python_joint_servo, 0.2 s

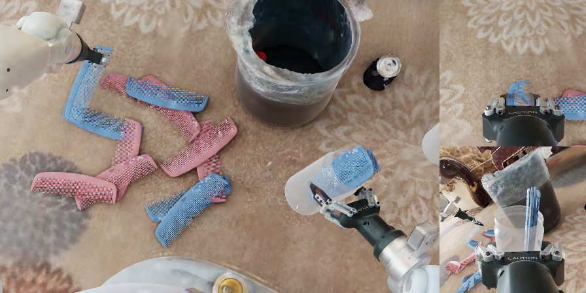R joints -63 66 11 69 31 -6 -45, 426 -81 154, 48 79 -37, 62 -61 -50, 86. L joints 16 -43 59 -42 -90 22 2, 512 504 46, 35 3 -93, 5 -100 -2, 48. Camera 107 6 1215, 26 12 -96, 41 -91 0
right.servo_j([-1.096, 1.150, 0.198, 1.201, 0.543, -0.109, -0.790])
right.gripper.move(0.086)
left.servo_j([0.272, -0.755, 1.038, -0.729, -1.573, 0.388, 0.028])
left.gripper.move(0.048)

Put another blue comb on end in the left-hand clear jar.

right.gripper.move(0.045)
left.servo_j([0.271, -0.595, 1.014, -1.089, -1.581, 0.323, -0.125])
left.gripper.move(0.004)
